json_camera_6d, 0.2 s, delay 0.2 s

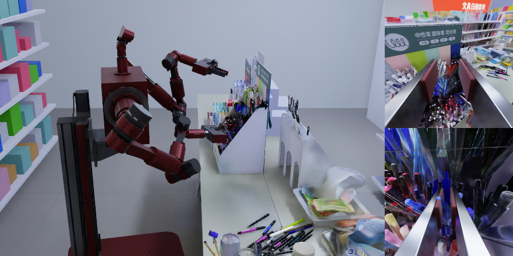R 207 29 2161, 93 0 37, 35 30 -89, 9. L 163 -278 2157, 88 37 -29, -41 31 -85, 30. Base. Camera 958, 0 -94 -34
{"right": {"position": [0.207, 0.029, 2.161], "rotation": [0.111, -0.953, -0.283, 0.350, 0.304, -0.886], "gripper": 0.009}, "left": {"position": [0.163, -0.278, 2.157], "rotation": [0.222, -0.876, -0.428, -0.415, 0.313, -0.855], "gripper": 0.030}, "base": [0.000, 0.000, 0.000]}

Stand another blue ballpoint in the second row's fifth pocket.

{"right": {"position": [0.207, 0.027, 2.161], "rotation": [0.110, -0.952, -0.286, 0.351, 0.306, -0.885], "gripper": 0.008}, "left": {"position": [0.163, -0.278, 2.157], "rotation": [0.220, -0.876, -0.428, -0.416, 0.313, -0.854], "gripper": 0.029}, "base": [0.000, 0.000, 0.000]}
